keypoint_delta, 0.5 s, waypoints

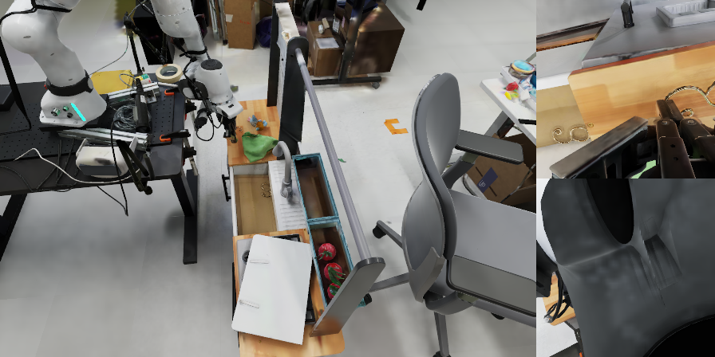R -140 950 930, 14 99 -5, 8 4 100, 3. Camera 1160, 0 79 61, 100 0 0

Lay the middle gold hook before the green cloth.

R500530498500500505500500495
